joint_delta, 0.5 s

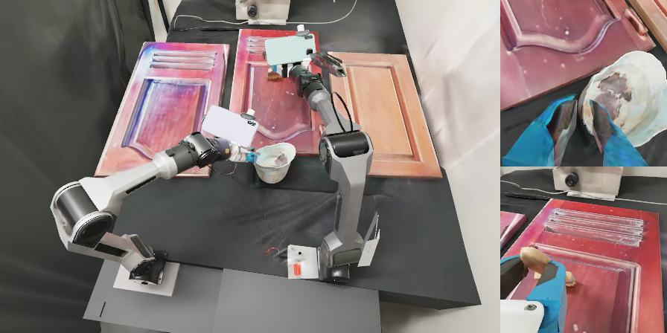R joints 14 119 -96 4 9 133, 667 -144 162, 88 13 -46, 15 -99 0, 25. L joints -42 87 -61 9 31 111, 322 -49 101, 46 -45 -76, -51 -84 19, 8. Camera -160 -35 883, 48 0 -88, -1 -100 -1

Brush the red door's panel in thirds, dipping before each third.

R493543440493515505475 L500500500500500500498
